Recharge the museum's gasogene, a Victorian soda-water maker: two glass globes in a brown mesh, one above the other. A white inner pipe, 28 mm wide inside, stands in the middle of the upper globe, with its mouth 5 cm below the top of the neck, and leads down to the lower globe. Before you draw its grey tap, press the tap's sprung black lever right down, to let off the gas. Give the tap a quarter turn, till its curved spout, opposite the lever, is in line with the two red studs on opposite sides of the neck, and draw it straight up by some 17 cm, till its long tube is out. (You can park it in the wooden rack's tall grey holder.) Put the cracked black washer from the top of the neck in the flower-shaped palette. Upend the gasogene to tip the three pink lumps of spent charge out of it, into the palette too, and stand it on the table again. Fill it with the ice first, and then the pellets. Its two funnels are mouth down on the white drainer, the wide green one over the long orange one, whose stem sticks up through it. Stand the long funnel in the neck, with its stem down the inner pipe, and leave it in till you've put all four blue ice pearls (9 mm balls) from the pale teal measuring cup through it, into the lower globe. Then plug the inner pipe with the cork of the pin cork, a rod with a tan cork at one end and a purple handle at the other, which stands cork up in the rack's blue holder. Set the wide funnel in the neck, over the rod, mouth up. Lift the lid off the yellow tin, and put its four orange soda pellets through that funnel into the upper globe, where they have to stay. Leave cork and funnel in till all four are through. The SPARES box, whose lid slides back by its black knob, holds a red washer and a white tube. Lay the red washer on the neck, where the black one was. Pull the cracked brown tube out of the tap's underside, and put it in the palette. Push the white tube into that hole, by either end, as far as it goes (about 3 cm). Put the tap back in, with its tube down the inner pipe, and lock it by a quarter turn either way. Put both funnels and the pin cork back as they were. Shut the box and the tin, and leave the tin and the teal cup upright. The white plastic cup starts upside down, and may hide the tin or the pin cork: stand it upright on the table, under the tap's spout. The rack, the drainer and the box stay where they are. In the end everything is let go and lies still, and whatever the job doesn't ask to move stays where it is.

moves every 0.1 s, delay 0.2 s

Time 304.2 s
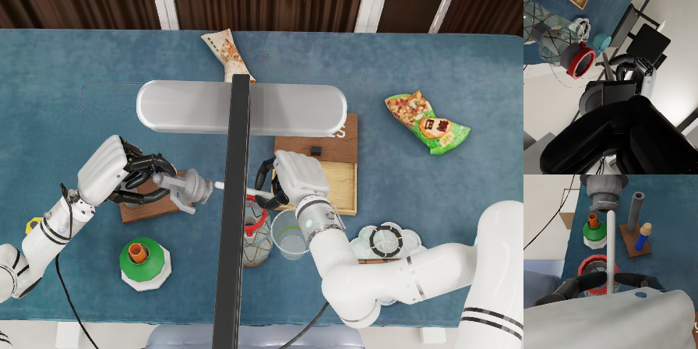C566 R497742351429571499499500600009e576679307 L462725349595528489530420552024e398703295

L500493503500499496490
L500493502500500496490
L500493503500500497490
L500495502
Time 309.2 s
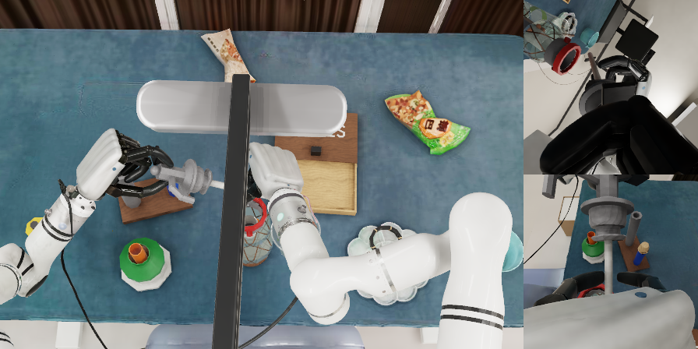C566 R486736352428569499499500600016e567677310 L462721351597521489524419553024e398703295

R509496500507494507500
R506503498507492507500
R506504499507492507500
R507505499508492507500
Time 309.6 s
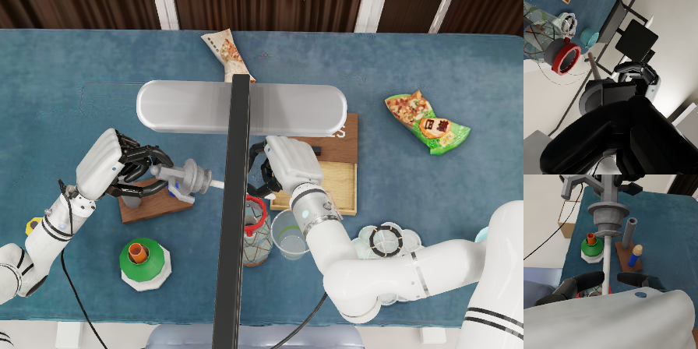C566 R492731353424565501495493600016e578677306 L462721351597521490524419553024e398703295

R507507498507492506500
R509509498507492506513
R509509498507492506513
R510512497507491505518
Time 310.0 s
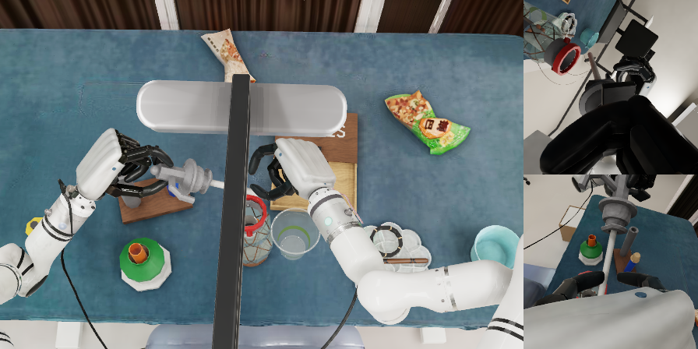C566 R495732353417556499485481597019e591686299 L462721351597521490524419553024e398703295

R509512496507490505514
R510515495506489503521 L511490498502502507490
R509516495506488503517 L522480496503505514490
R506511497504493501510 L515482497502505510490
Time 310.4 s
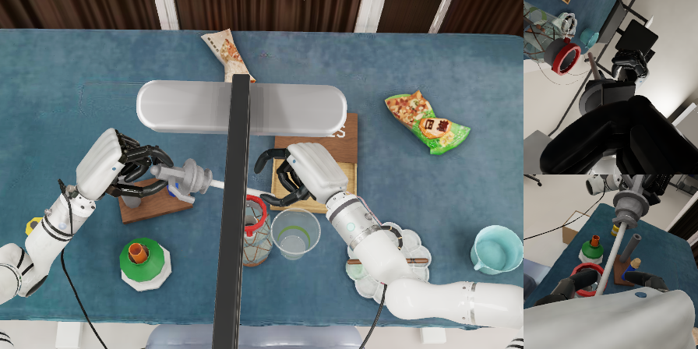C566 R499736352413549493475470592039e600696289 L463720351597523490525419553024e398701295

R506515496503492498521 L514484498502505511490
R505515496503487502520 L522483496503506515490
R509526500502486497529 L526475495505508517490
R505528499501485495522 L525477496504508518490
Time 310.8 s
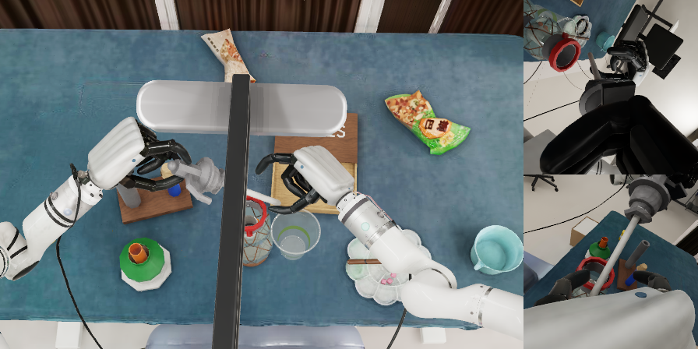C566 R502740351412544483466465587061e602702284 L471714349590540484542423548024e398684298

R502524503498486495524 L524478497504508518490
R501526504495487494517 L524478497504508518490
R499523504493489494509 L522480497504508518490
R499522503492491494500 L520480497504507517490
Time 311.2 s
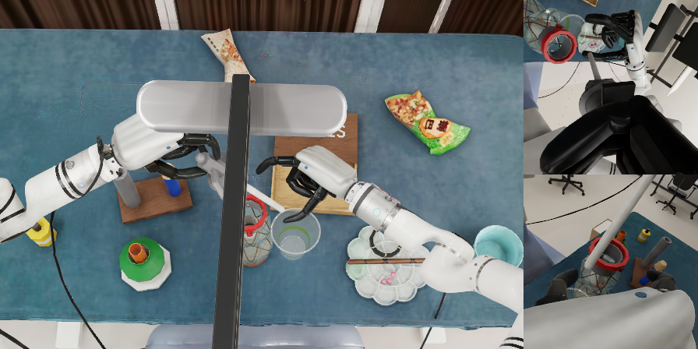C566 R505750353418546465449470581093e596698292 L481705347575562477565434537024e402663299

R498513501495494496500 L511488499503504511490
R498512500495495496500 L509489500503505510490
R498512500492495497500 L509492500502505513490
R498511501494495496500 L510488500504505511490
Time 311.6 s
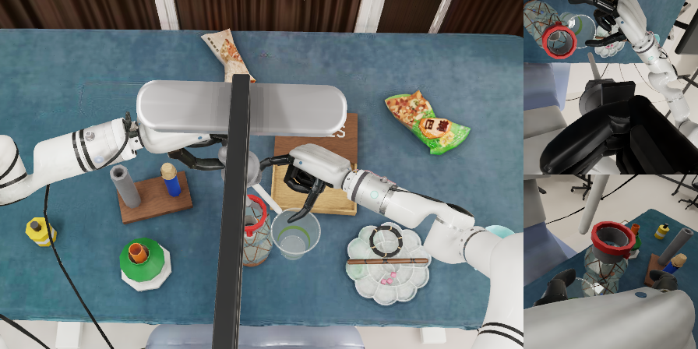C566 R505757355425546452439482577097e587696300 L488698346560576474580447528024e409649296

R496510498492495495500 L508493500503506512490
R496509497490495495500 L507496501503507514490
R496508496493495496500 L507496501504505511490
R498505496497497498500 L503501501503504507490
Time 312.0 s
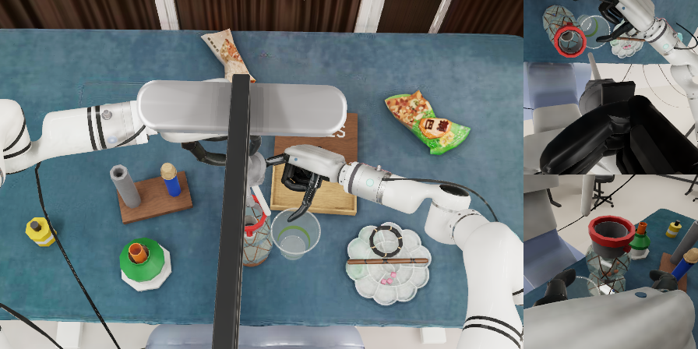C566 R504760356430543443435495575097e581696304 L492695345544585472590461520024e415643295

R499503497 L501505501501503507490
R500502499 L501507500501504507490
R499502498 L502507500501504507490
R499502498 L501508500501504507490
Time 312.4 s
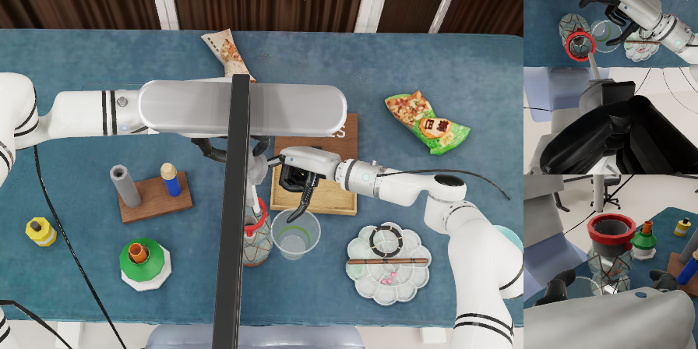C566 R504762355433542439432500574097e577696306 L493695346532591473595471513024e419641295

R499501498 L502505499501503504490
L501502499
hold
hold
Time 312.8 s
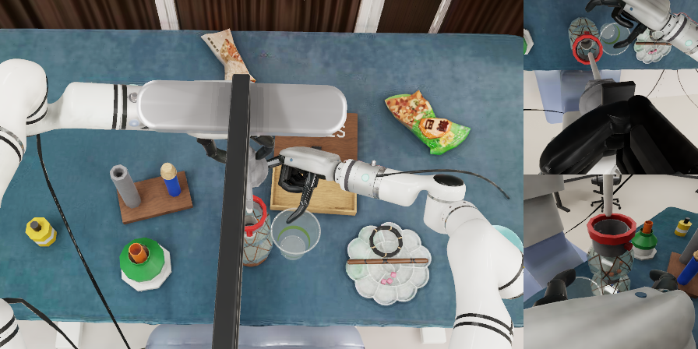C566 R503762355433542438432500573097e577696306 L494697346524593473597477509024e422641296

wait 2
L499512500
L498522500502501500490
L498532500
L500534500
L500537500
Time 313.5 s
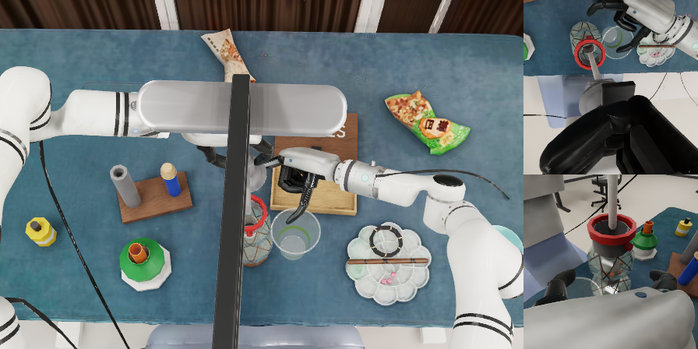C566 R503762355433542438432500573097e577696306 L493703346524594475597477507024e422643298

L501537500
L500534499
L500528499
L501522500
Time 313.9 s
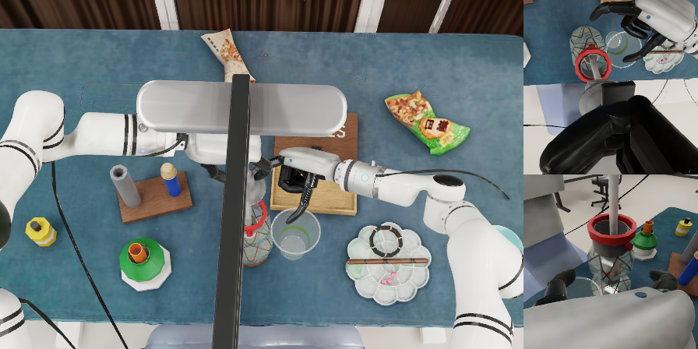C566 R503762355433542438432500573097e577696306 L493717346523594475597477507024e421649302

L501513500
L500510500
L500511501
L500512501
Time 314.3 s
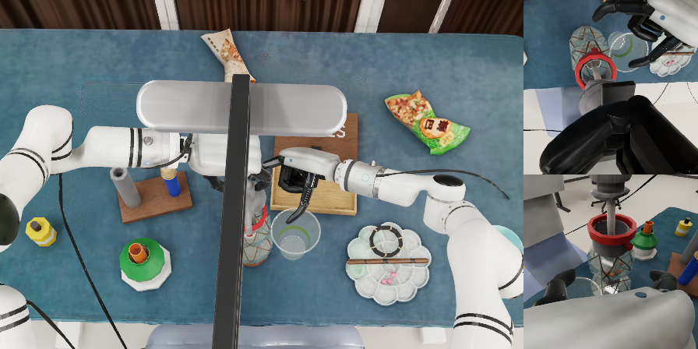C566 R503762355433542438432500573097e577696306 L493725345524594474597477507024e421654304

L500509501
L500507501
L500507501
L500508501
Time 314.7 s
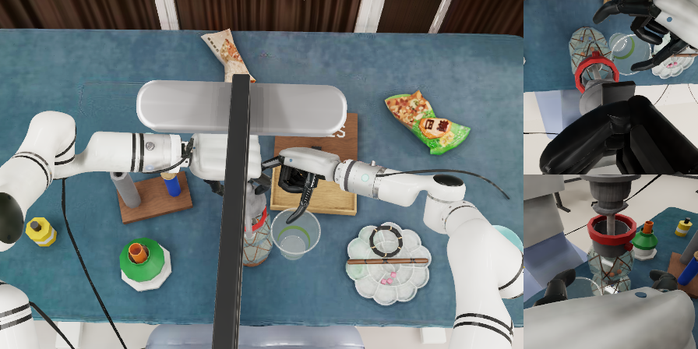C566 R503762355433542438432500573097e577696306 L493729345524594474597477507024e421657305

L500508501
L500505501
hold
hold
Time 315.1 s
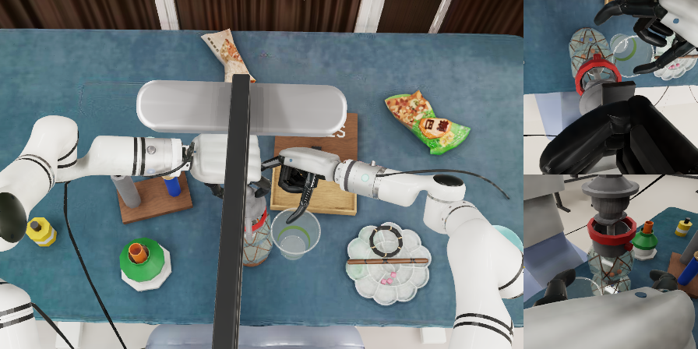C566 R503762355433542438432500573097e577696306 L493732345524594474597477507024e421658306

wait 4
L500502500
L500503500
L500505500
L500507500
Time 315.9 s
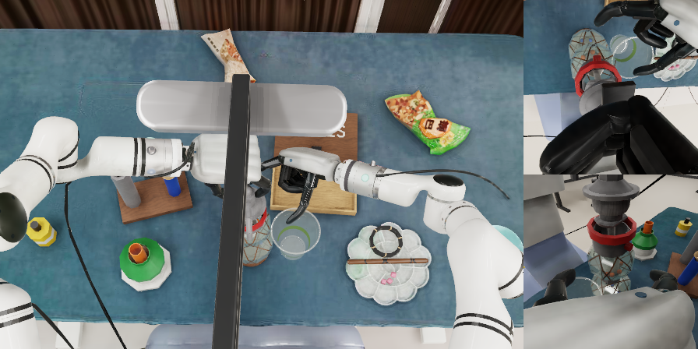C566 R503762355433542438432500573097e577696306 L493732346524594474597477507024e421659306

L500505500
L500505500
L500506500
L500505499
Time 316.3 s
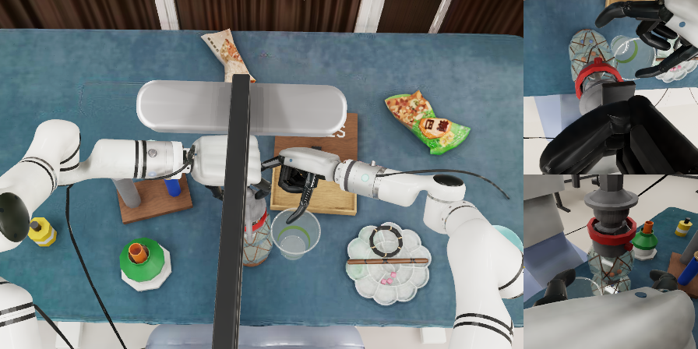C566 R503762355433542438432500573097e577696306 L493735346524594474597477508024e421661307

L500505499
L500506500
L500505500
L500505500
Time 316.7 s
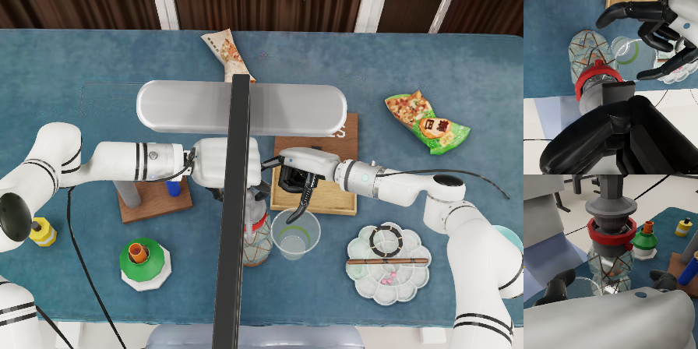C566 R503762355433542438432500573097e577696306 L493737346524594475597477507024e421662307

L500506500
L500505499
L500505499
L500506500
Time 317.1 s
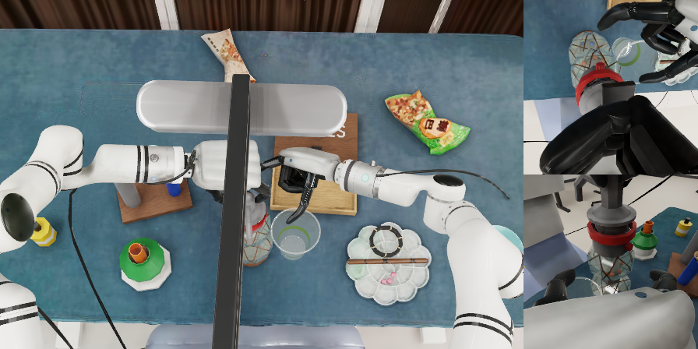C566 R503762355433542438432500573097e577696306 L493739346524594474597477508024e421664308

L500505500
L501505500
L500506500
L500505499
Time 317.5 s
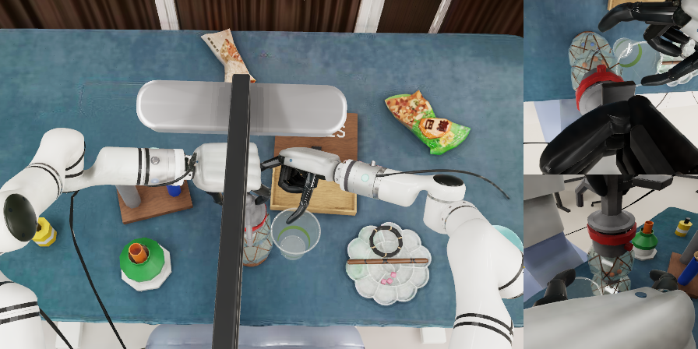C566 R503762355433542438432500573097e577696306 L493741346524594474597477508024e421665308

hold
L500502499
L499502499
L499502499
L499502500
L500502500
L500502499
L499502499
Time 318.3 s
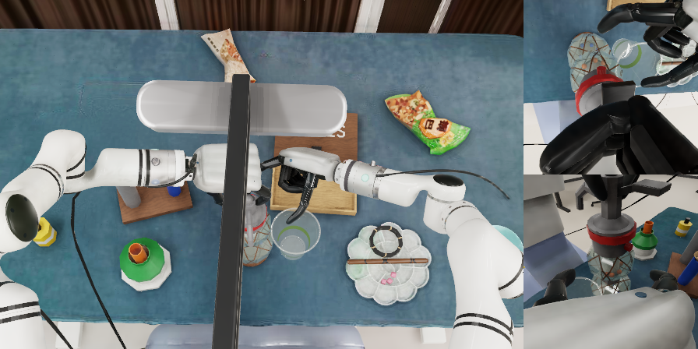C566 R503762355433542438432500573097e577696306 L493742346525594474597477508024e421666309

R495505494 L499502499
R490509488 L499502499
R492506491 L499502500
R494504495 L499502500
R493504495 L499502499
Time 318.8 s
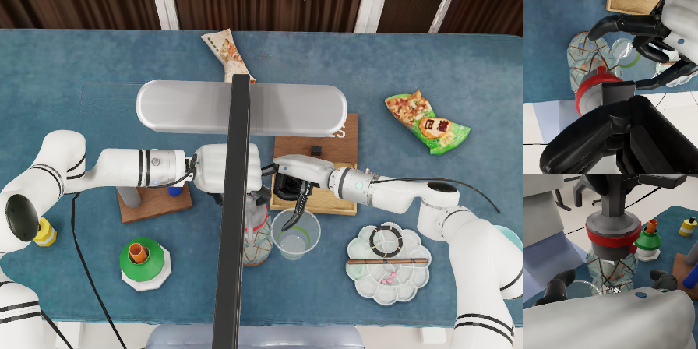C566 R501764352434542438431500573097e578696306 L494742346525593474597476508024e421666309

R492504493 L499502499
R496502497 L499502500
R497501498 L499502500
R496502497 L499502500
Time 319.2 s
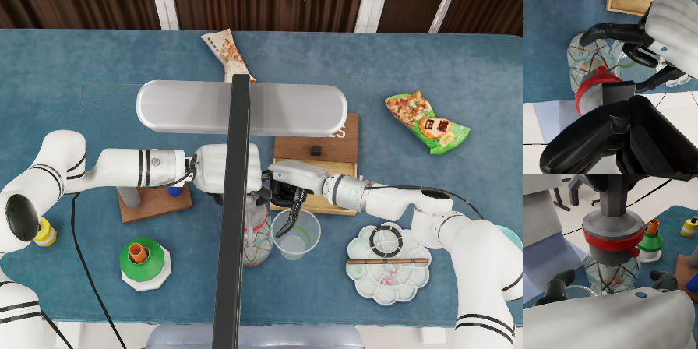C566 R498766349434542438432500573097e578696305 L494742346525593474597477508024e421666309

R495502496 L499502500
R495502496
R495502496
R496502497
